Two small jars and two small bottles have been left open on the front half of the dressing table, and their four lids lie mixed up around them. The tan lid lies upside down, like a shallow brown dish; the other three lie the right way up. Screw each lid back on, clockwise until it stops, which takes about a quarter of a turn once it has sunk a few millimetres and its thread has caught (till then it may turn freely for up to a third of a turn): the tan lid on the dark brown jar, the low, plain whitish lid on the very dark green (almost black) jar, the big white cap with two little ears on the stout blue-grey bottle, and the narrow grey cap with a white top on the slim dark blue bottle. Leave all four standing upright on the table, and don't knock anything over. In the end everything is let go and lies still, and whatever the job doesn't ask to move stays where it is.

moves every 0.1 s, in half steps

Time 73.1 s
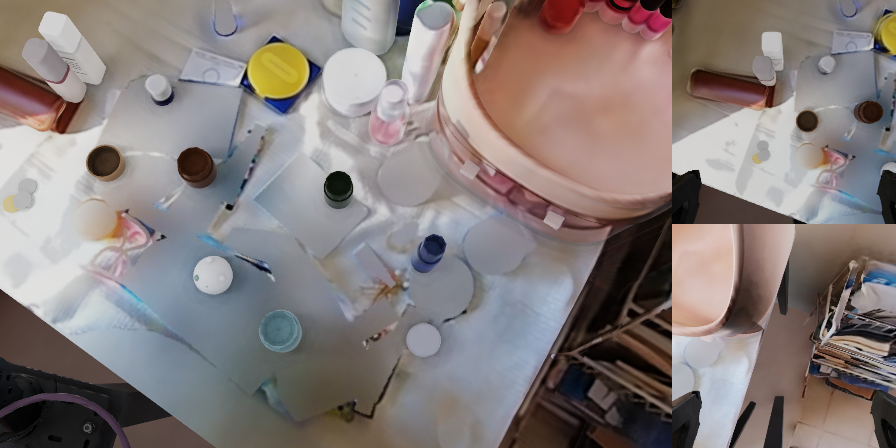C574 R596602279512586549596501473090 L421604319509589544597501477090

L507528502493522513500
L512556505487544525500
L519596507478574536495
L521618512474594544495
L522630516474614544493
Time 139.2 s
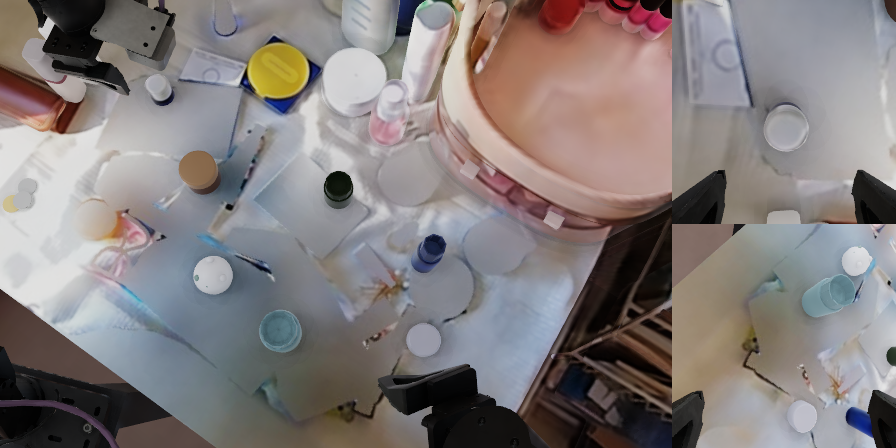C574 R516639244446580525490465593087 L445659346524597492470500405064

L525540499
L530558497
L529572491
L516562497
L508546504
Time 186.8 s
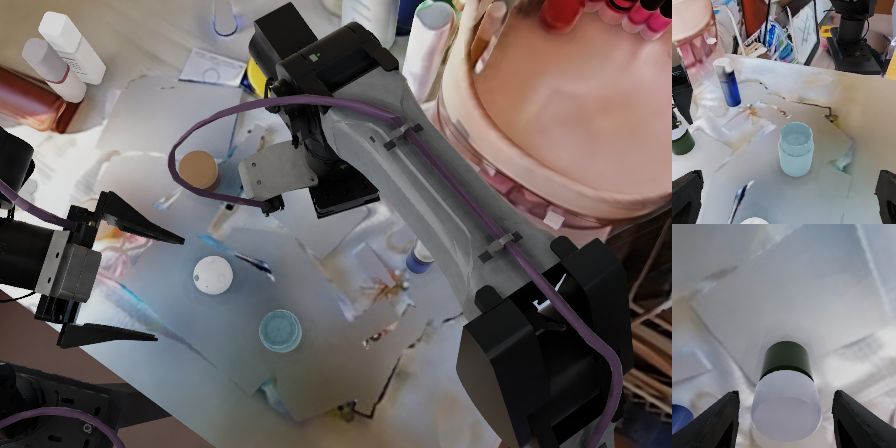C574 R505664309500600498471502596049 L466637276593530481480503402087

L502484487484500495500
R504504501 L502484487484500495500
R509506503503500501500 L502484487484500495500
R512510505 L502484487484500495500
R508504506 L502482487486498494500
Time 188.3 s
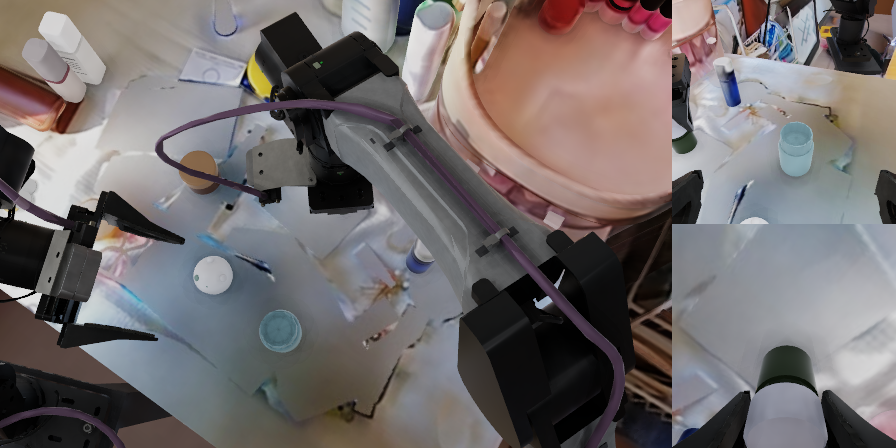C574 R506667308501600498500502600037 L466637276593530481480502402087

R500484506505588503514 L502482487484500495500
R502484506505558503513 L502482487484498495500
R502484506505530503512 L502482487484498495500
R500484506505518503500 L502482487486498494500
R500482506506510505500 L502484487486500494500
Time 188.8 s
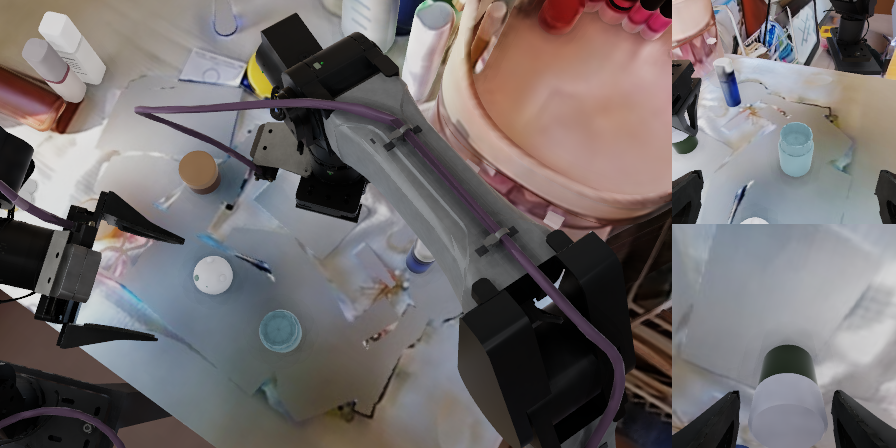C574 R506667308501600497528502596048 L466637276593530481480503402087

R500482506506508505500 L502484487484500495500
R500482506506506505500 L502484487484500495500
R498478507506504505500 L502484487484500495500
R496478508506504505500 L502484487484500495500
R496478508506504505500 L502484487484498495500
R496478508506504505500 L502482487484498495500
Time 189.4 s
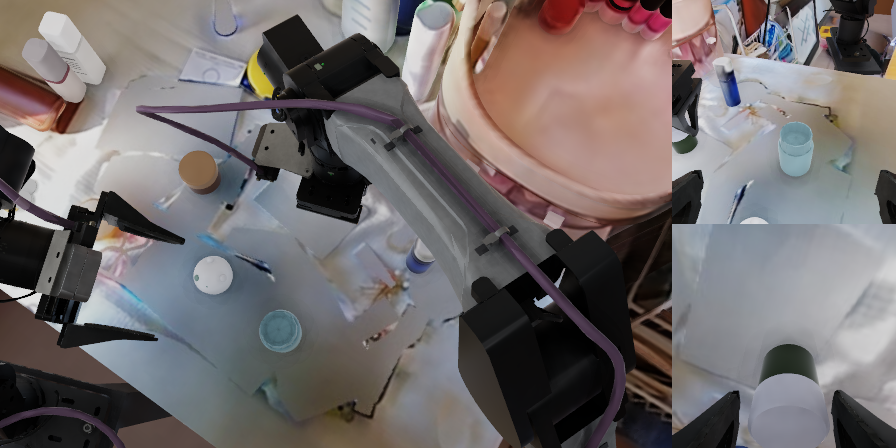C574 R506668308501600497529502596048 L466637276593530481480502402087

R496478508506504505500 L502482487486500494500
R496478508506504505500 L502484487486500494500
R496478508506504505500 L502484487484500495500
R496478508506502505500 L502484487484498495500
R496480508506502505500 L502484487484498495500
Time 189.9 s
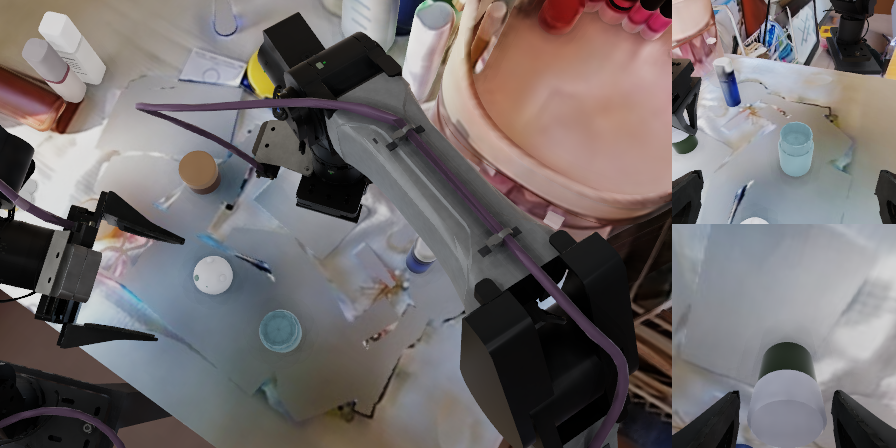C574 R506667309501600498531502595048 L466637276593530481480503402087

R495484506 L502484487484498495500
R497488505 L502484487484500495500
R497488505 L502484487484500495500
R497490505 L502484487484500495500
R497490503 L502484487484498495500
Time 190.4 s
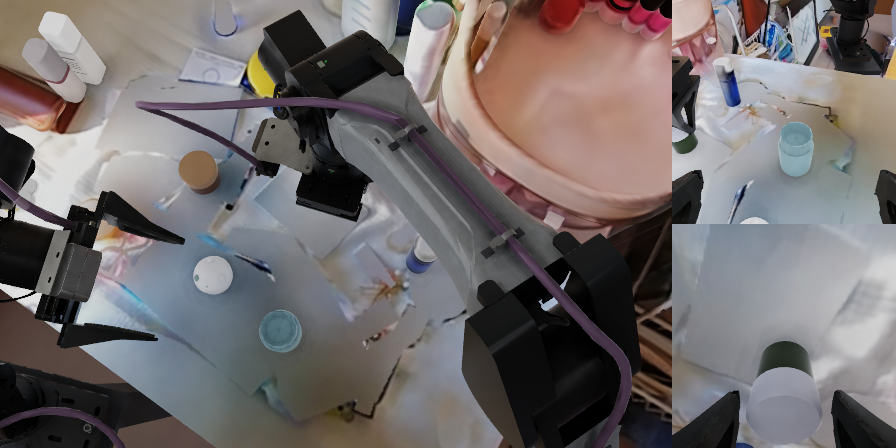C574 R506666309500600498531501595048 L466637276593530481480502402087

R497490503 L502484487484498495500
R497490503 L502484487486500494500
R497490503 L502484487486500494500
R497490503 L502484487484500495500
R497490503 L502484487484500495500
R497490503 L502484487484498495500
R497490503 L502482487484498495500
R497492503 L502482487486498494500
R499494503 L502484487484500495500
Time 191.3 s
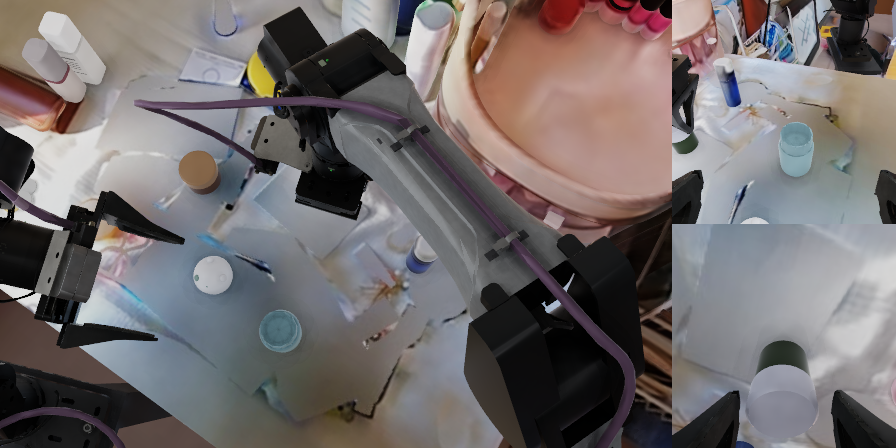C574 R506665309500600500531500595048 L466637276593530481480503402087

L502484487484500495500
L502484487484500495500
L502484487484498495500
L502482487484498495500
R503510495 L502484487486500494500
R506518492 L502484487486500494500
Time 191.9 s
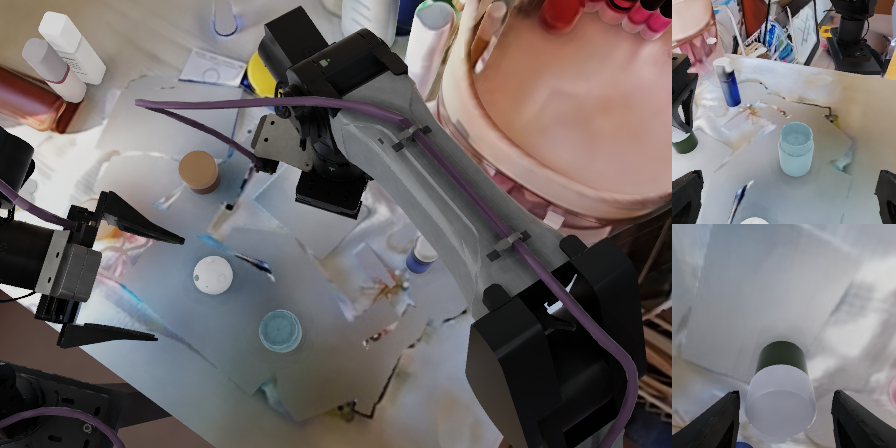C574 R506666309499600500531500595048 L466637276593530481480503402087

R506516492499488498507 L502484487484500495500
R501510497500478500507 L502484487484498495500
R499502503502478499460 L502484487484498495500
R498502501502484499460 L502484487484500495500
R500502500500490500464 L502484487484500495500
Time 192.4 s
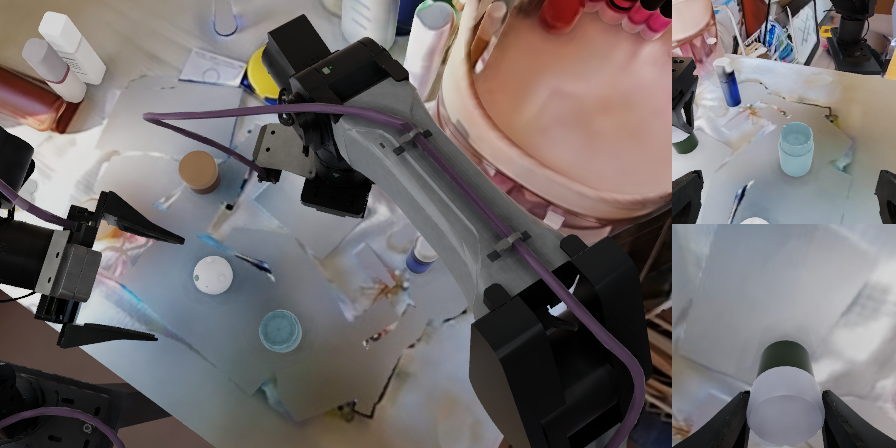C574 R507667309499600500526500597037 L466637276593530481480503402087

R499502498500492500464 L502484487484500495500
R501502497500492500464 L502482487486500494500
R501502497500528500490 L502482487486498494500
R501502497500562500490 L502482487484498495500
R501502497498592501490 L502482487484498495500
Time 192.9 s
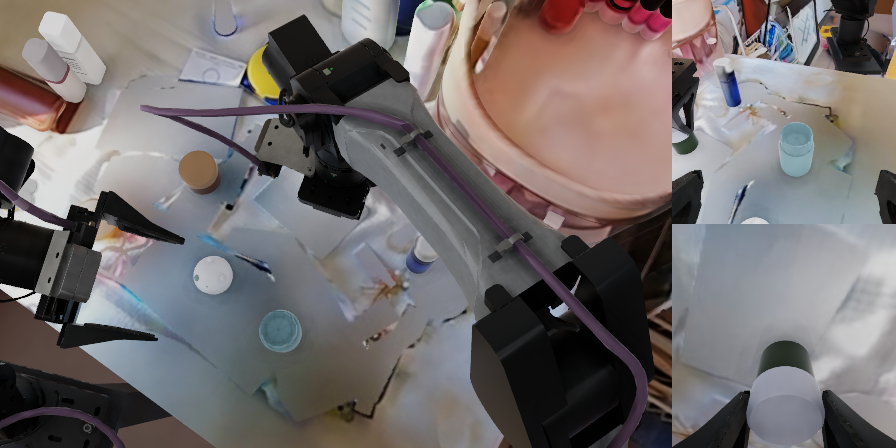C574 R506667309499600500534500594037 L466637276593530481480503402087

R501502497498608501490 L502484487484500495500
R501502497498616501490 L502484487484500495500
R501502497498620501490 L502484487484500495500
R501476496498588501490 L515480487483498493500
R503450495498554501490 L529476487483498493500
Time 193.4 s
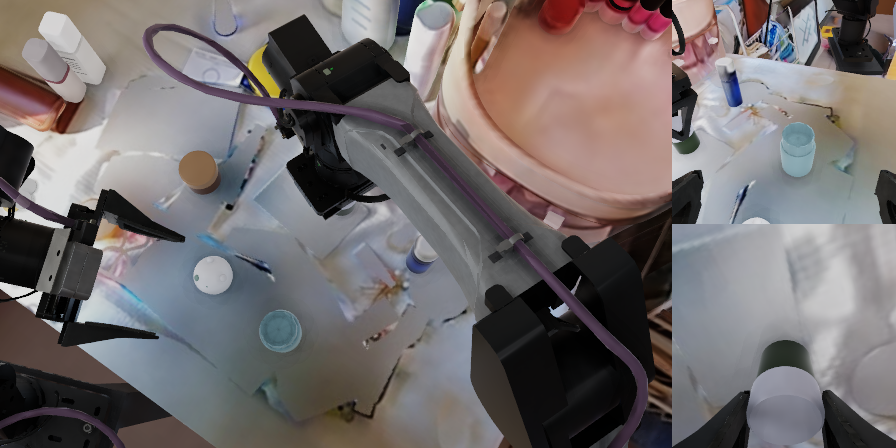C574 R506666309499600500585501552037 L467637276594530482480503402087

R509422468500528515490 L547470483483498493500
R514400445505516530490 L557470486479498492500
R525398414508510546490 L570470495475494495500
R518406410512506557490 L579472504476492497500
R511422408515504567490 L591472509479490498500
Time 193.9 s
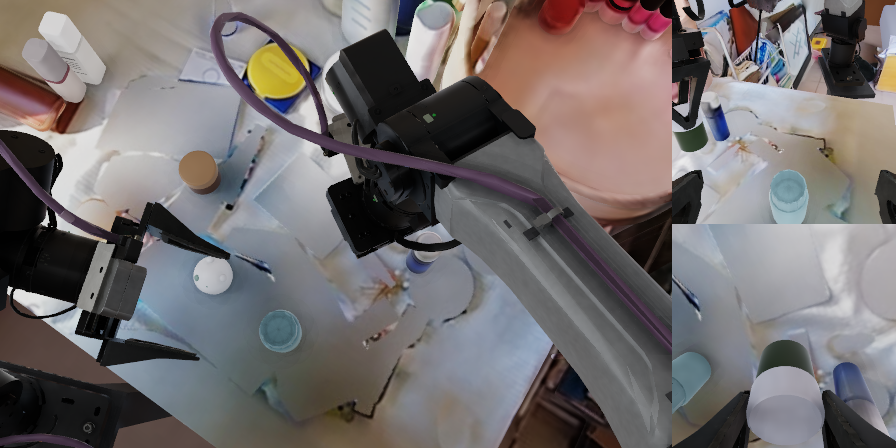C574 R512650295482598503589515543037 L477632272594526477476503403087

R503430409517500572490 L599468515483486499500
R500432408516500577490 L603470516485484498500
R497424411518498578490 L605472515489484497500
R489432432515496569490 L606474517492484496500
R484442450513494555490 L608468516500484492500
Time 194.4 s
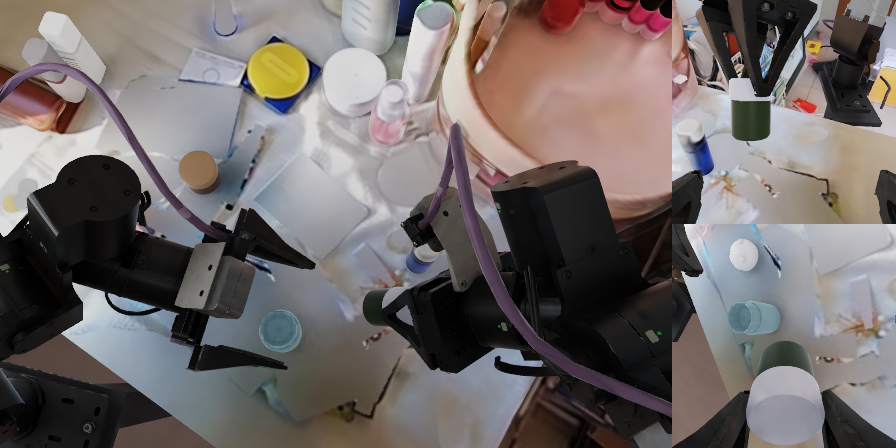C574 R519635271441580513576549542037 L499631270593527475476493403087

R479464479507494536490 L600482512501486491500
R480486496503494522490 L590494507501486491500
R481496506500496513490 L578500507500488492500
R486500509500496508490 L569496506501490491500
R488500510502498506490 L547484510501490491500
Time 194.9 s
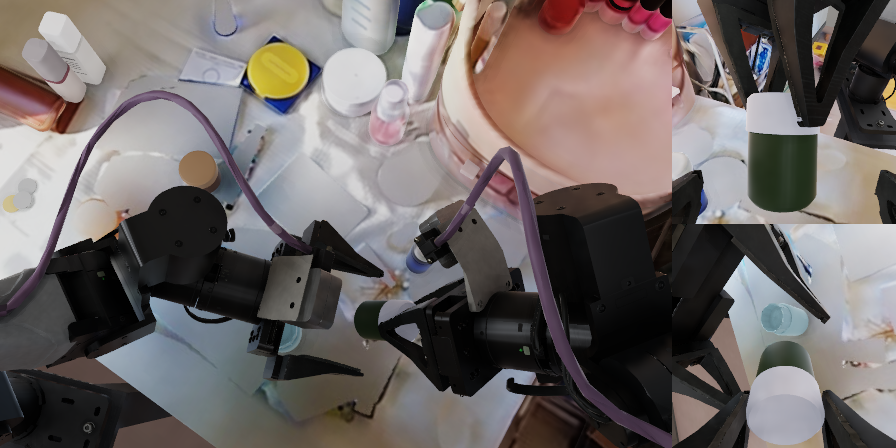C574 R518631268433573514570557544037 L514635268594527478479493403087

R490502509 L528478510501492491500
R490504509 L516478510500494492500
R490504509 L510482505498496494500
R490502509 L509486503
R490502509 L509488501
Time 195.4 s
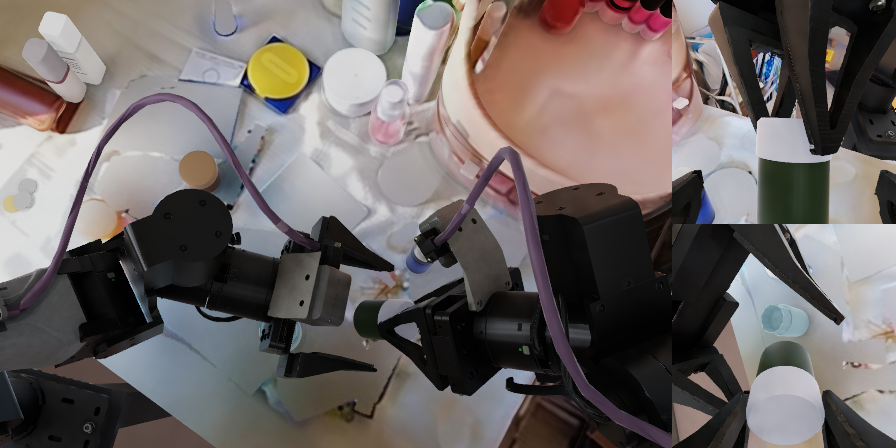C574 R518631268432572514570557544037 L516634269595524480481494402087

R490502509 L507490502
R490502509 L507490502
R490502507 L507490502
R490502507 L507490502
R492502507 L507490502
R494504506 L507492502
